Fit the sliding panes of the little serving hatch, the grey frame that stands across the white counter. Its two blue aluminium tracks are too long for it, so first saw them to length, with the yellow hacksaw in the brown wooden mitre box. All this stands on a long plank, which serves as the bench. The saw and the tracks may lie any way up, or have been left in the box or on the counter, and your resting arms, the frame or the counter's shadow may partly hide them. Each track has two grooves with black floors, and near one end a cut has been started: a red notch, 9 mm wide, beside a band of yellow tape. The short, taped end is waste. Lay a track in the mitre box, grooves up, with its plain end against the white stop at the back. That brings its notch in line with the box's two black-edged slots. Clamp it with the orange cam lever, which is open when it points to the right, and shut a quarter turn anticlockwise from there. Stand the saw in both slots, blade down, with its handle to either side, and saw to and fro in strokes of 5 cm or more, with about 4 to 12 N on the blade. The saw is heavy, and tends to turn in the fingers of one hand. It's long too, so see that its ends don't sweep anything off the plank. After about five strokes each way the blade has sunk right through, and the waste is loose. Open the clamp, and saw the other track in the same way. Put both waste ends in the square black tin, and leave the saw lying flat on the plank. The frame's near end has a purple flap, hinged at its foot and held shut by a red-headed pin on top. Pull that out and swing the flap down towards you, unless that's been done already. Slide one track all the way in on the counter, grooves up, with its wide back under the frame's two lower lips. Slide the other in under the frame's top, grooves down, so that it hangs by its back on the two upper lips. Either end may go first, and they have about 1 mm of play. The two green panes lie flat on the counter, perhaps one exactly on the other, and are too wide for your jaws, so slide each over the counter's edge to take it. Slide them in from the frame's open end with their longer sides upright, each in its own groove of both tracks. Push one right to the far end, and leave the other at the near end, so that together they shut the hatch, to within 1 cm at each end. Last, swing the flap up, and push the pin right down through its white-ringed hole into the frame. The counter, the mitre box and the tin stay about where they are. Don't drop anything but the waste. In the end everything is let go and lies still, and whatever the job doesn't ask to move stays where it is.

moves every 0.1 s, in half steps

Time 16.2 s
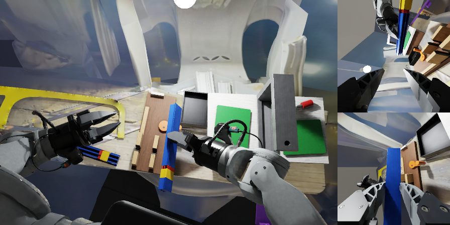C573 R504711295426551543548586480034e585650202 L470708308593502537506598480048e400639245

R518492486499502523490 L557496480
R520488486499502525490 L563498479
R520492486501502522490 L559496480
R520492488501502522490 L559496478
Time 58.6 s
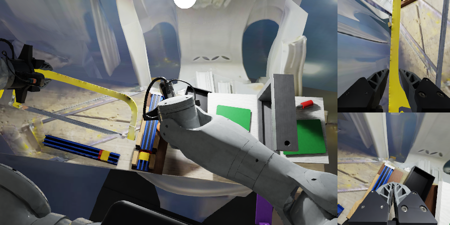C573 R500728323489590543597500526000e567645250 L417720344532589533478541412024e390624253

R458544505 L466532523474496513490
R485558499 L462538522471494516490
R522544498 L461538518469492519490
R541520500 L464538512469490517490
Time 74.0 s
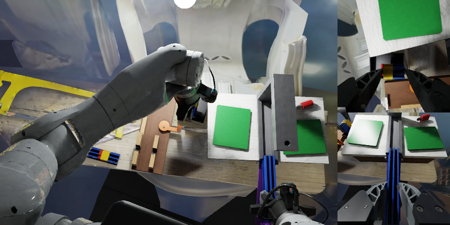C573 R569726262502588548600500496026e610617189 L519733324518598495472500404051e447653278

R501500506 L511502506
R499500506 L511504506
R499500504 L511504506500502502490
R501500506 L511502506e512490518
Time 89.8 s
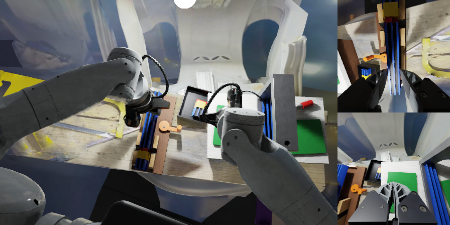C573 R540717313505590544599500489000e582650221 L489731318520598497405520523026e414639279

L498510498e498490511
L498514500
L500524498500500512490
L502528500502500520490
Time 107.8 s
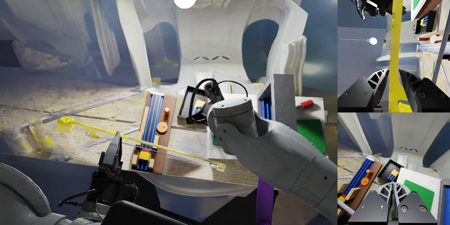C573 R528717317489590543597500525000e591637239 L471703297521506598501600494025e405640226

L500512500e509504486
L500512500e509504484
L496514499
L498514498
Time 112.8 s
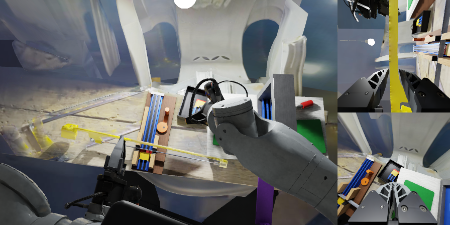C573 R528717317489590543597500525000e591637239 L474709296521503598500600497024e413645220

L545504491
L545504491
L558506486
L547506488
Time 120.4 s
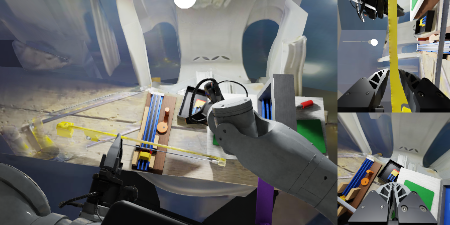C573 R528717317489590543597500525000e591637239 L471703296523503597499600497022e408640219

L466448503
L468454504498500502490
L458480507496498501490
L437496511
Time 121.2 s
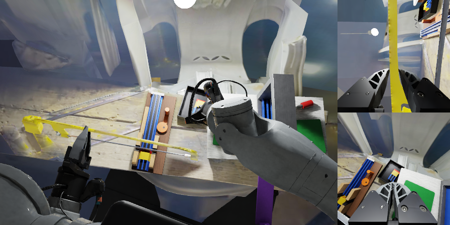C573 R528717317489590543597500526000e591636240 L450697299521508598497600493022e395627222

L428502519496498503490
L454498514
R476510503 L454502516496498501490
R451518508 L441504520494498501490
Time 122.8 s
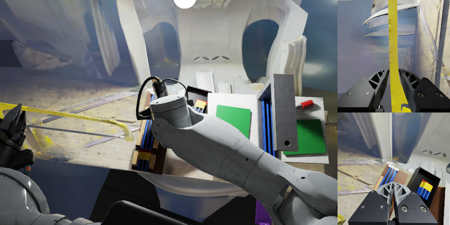C573 R497729323489590543597499525000e563646250 L407704315516526595495597475022e384611236

R483540497 L449546529487498507490
R489526496 L471526518493500506490
R504522501 L489506508
R515528505
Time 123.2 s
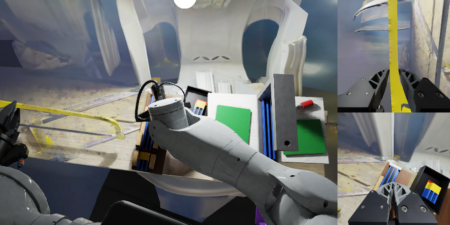C573 R497735323489590543597500525000e561646250 L402708318515530594492595471022e385612237

R533520501
R545506499
R553500491
R552500485
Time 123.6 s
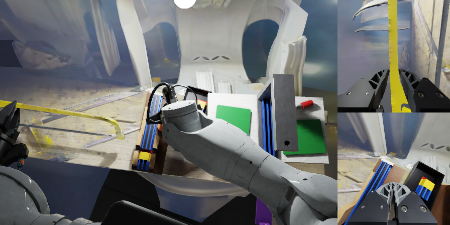C573 R504737322489590542597500525000e566646249 L402708318515530594492595471022e385612238

R534500489e526506478
R521500483e519508476
R511502473
R513504473
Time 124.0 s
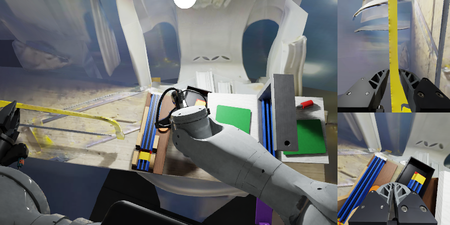C573 R509736319489590543597499525000e571647245 L402708318514530594492595471022e385612238

R510504480
R506502480
R504502481
R500504482
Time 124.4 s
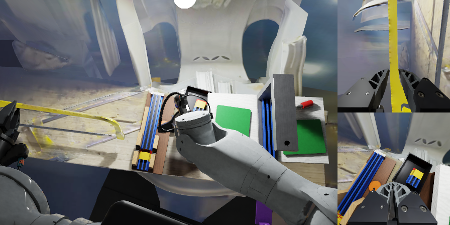C573 R511736316489590543597499525000e573647243 L402708318514530594492595471022e385612238

R498504482
R500504482
R500504480
R499504486
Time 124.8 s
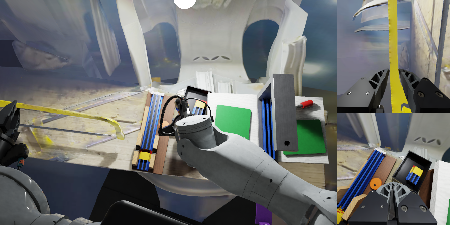C573 R511736314489590543597499525000e574647241 L402708318514530594492595471022e384612238

R498506490
R496504493
R496504493
R496504493
R496504493
R496504493
R497504495
R497504495
R499502494
R499502494
R497504495
R497504495
R499504494
R499504494
R497504495
R497504495
R497504495 L503512514484498501490
R499504494 L504526528468496503490
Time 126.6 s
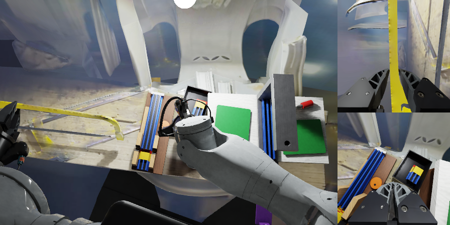C573 R511736314490589543597499525000e574647241 L401711319512539591492592462022e384609241

R499504494 L510520539466498503490
R497502496 L512520536466498503490
R497502496 L511522534466498503490
R499504496 L511522534466500505490
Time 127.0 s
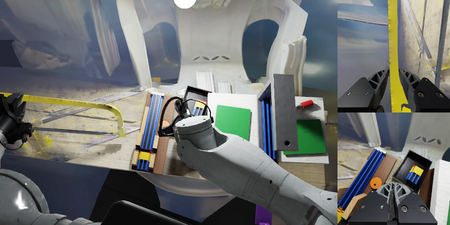C573 R511736314490589543597499525000e574647241 L402717326508562578491578438022e382601254

R499504496 L509524535464500505490
R499502494 L510524537464498503490
R499502494 L509526533466500503490
R499504496 L506528529466502505490
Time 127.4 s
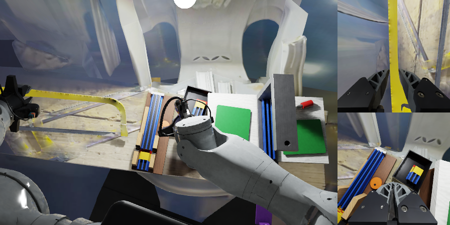C573 R511736314490589543597499525000e574647241 L404724331506582557489557419022e384598265

R499504496 L502532528466502505490
R497502495 L504532530467500501490
R499502494 L507532533467498501490
R499504496 L505534534468500503490
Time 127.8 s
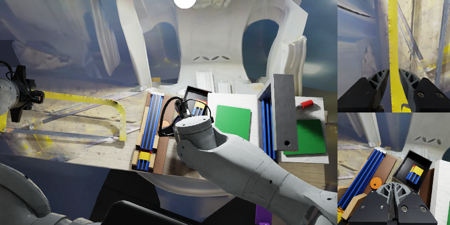C573 R511736314490589543597499525000e574647241 L404732334503595532486532406022e387611262

R499504496 L507534533467500501490
R497502495 L506534531467500501490
R499502494 L506534531468502503490
R499502496 L506532527470502502490
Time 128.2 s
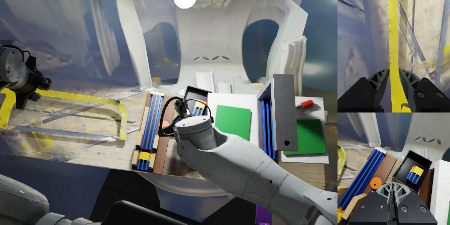C573 R511736314490589543597499525000e574647241 L405740338502600506484507402022e396627269

R499504496 L504518522484500501490
R497490496 L501508514494498501490
R498480498 L500506500494500501490
R496478503 L502508498
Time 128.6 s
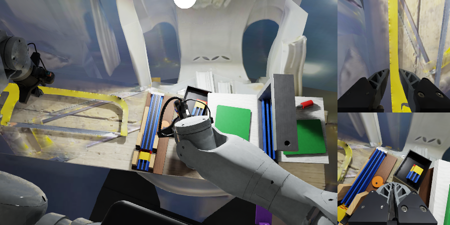C573 R511735313489590542597499526000e575647241 L405742340502600501485501401022e402631274

R500478508 L502506500496502501490
R500478512 L502506498
R503478514 L502504498496502499490
R503480514 L502504498
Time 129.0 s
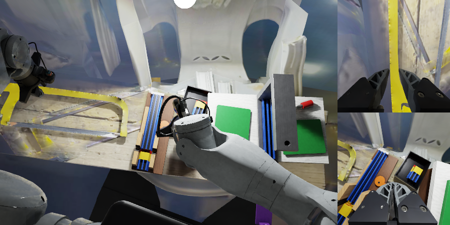C573 R510732312489590542597500526000e575647241 L405743340502600499484499401022e403632275

R503480514 L502504498
R503480514 L504506497496500501490
R503484514 L504506497
R505488513 L502502498
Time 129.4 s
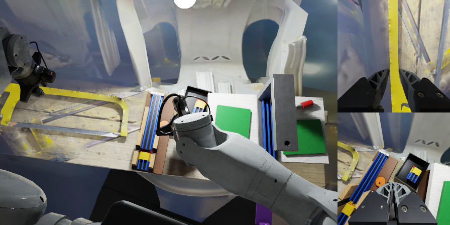C573 R510731313489590542597500526000e576647241 L405743340501600497484498401022e405633276

R504490511
R504492511
R504492511
R504492511
R504492511
R504492511
R502494508
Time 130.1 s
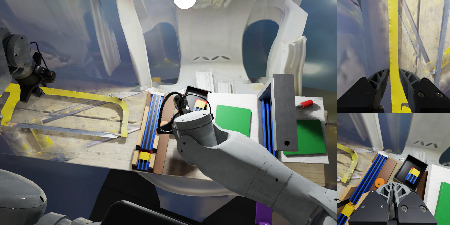C573 R510730314489590542597500525000e576646241 L405743340502600497484497401022e405633276

R501496504
hold
hold
L502500500500500500529
L502500500500500500529
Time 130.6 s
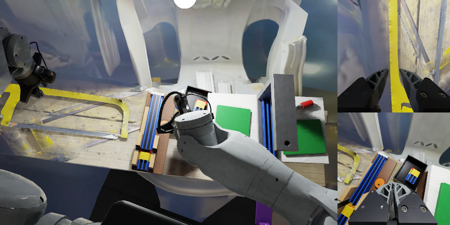C573 R510729314489590542597500525000e576646241 L405743340502600497484497401036e405633276

L500500500500500500523
L500502500500500500506
hold
hold
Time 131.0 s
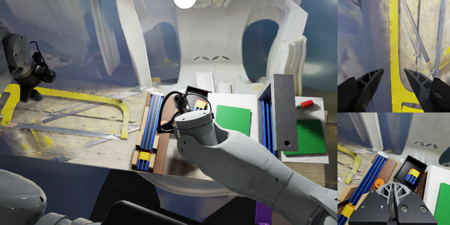C573 R510729314489590543597500525000e576646241 L405743340502600497484497401050e404632276

hold
L508472498500504500500
L514442497500508500500
L515436501502510500500
R503480493501508514514 L539466492502522500500
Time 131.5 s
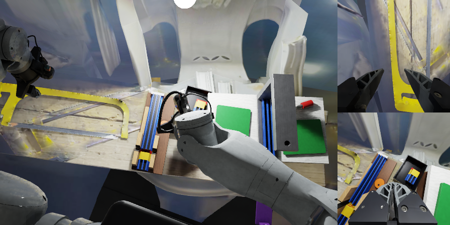C573 R510728314488590543597501524002e577646241 L408734340501600497477498403050e399627274

R508460488501514526508 L562490483502532500500
R508472490500510518505 L548500484500522500500
R506474491502512518500 L544498485500524500500
R503462487502516528505 L558498484500532500500
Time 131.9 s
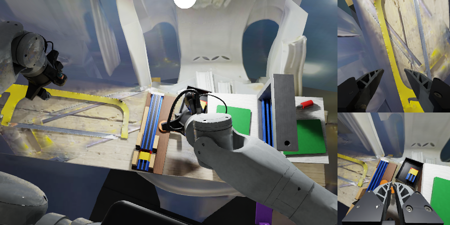C573 R512721313478586546597517515009e584645235 L419733337500600498459498409050e398626274

R508476488500510518505 L546500486500522498500
R508476490502510518509 L549500488500522498500
R503466487504516528507 L558498486500532500500
R510480490502512518500 L551498488500524498500
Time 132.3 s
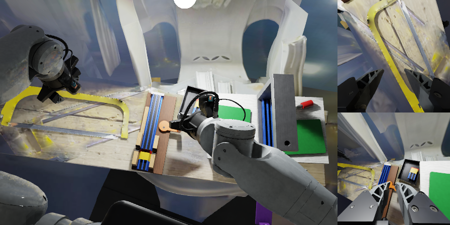C573 R513715311469581550595532507018e590644227 L429733334501600498442498418050e399627274

R508482488500510518507 L551498488500522498500
R506468489501514526507 L558498486502530500500
R511480492501510516500e510500461 L551498488502522498500
R506482491502510518507e508502460 L548498486500524500495
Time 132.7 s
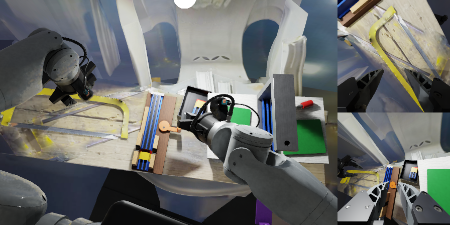C573 R515709310462575553589545500026e593643221 L438732332500600498429499429049e400629275

R504474489502516528506 L558498486500532502495
R510484490500512518500 L552500487500522498500
R510484490502510518507 L549498488500522498500
R506472491503514526507 L558496486502532500500
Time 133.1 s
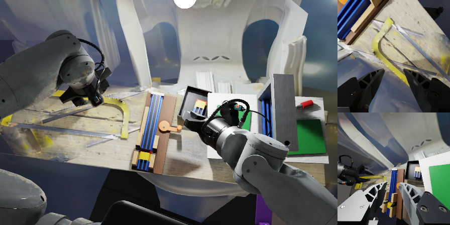C573 R516704309455567558580560493034e596641214 L449732330499600499417499445046e403631276

R510486488501512516500 L552498487500524498500
R508486488502512518507 L548498486500522498500
R508476488501514526506 L559498488502530500500
R510488490499510516500 L550498486500522498500
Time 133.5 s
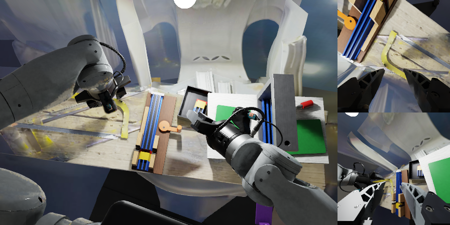C573 R518700307451559564569571487041e598639207 L460731327500600499408500461046e407634278

R508486490502510518505 L549498488500522498500
R508474488504516528505 L558498486500532500500
R510488488501512516500 L552498485500524498500
R507488486500510518500 L549498488502522500500
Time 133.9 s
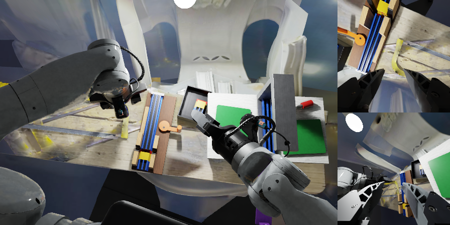C573 R520695306448550569557581483046e599638202 L469731325500600499402500478046e411636280

R507474486502514528500 L557498488502530502500
R510488488501510516500 L552498485500522498500
R505490487501508514500e494500471 L543498489500520498500
R506480489502512520500e494498469 L543498489500524500500
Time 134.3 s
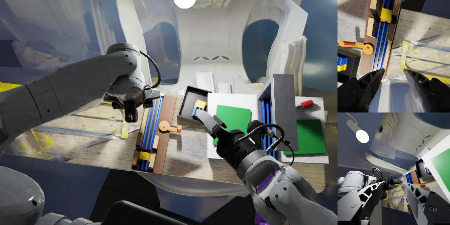C573 R521691304447541574543589481046e599636197 L479731322500600500400500496046e416639282

R507486486500512520500 L549498488500524500500
R504494489500506510500 L525498495500512500500e513496516
R504496491502506508500 L522500496500510500500e510494516
R503492493502506510500 L520500496502512500500
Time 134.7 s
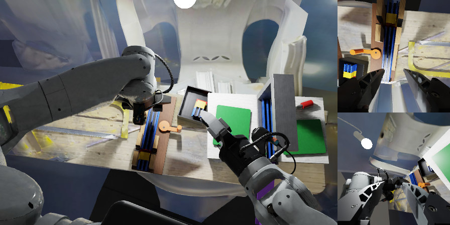C573 R522688303448535577533592480046e599635193 L485731321500600500400500507046e419639285

R502494491500504508500 L523500493500512498500
R503494493500504508500 L519498494500510500500
R503496495499504506500 L518498496500506500500
R501498496499504506500 L515500495500506500500
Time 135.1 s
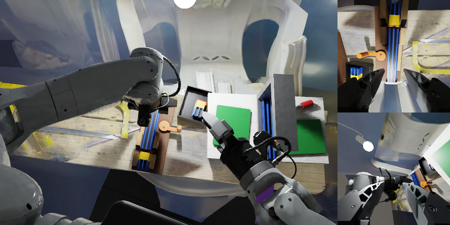C573 R523687302448533579528594479046e599635192 L489730320500600500401500514046e422640286

R501496496501504506500 L512500498500506500500
R501496494 L512500498500506500500
R501496494501502504500 L512500498500506500500e507492513
R502498498 L507500496e502492512
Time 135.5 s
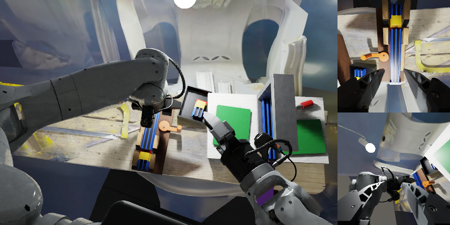C573 R523686301448530580525595480046e599634191 L491730319500600500402500518046e423639287

hold
hold
hold
hold
hold
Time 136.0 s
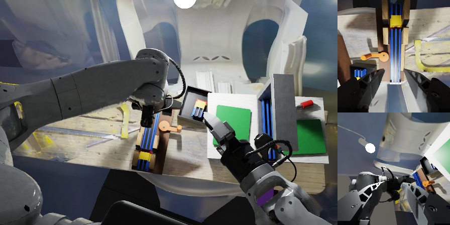C573 R523686301448530580524595480046e599634191 L491730319500600500402500518046e423639287

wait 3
L494520499
L487538497
L486546493
L494544493
